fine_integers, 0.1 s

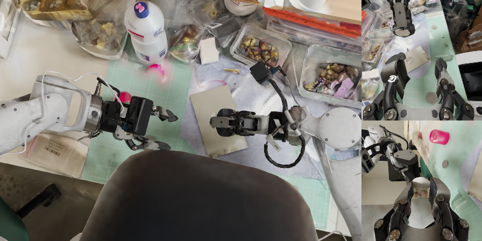R 346 -32 178, -6 94 -32, 25 -30 -92, 30. L 304 61 175, 2 -94 -33, -99 2 -14, 50. Camera 150 4 1100, 19 4 -98, 20 -98 0
34564,-3236,17764,-18815,-2843,-1183,2990,30437,6113,17482,13841,-15652,11359,4955

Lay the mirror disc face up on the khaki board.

36984,-3731,16092,-20209,-3573,-1099,1464,30135,7907,15486,14871,-16593,10403,4968
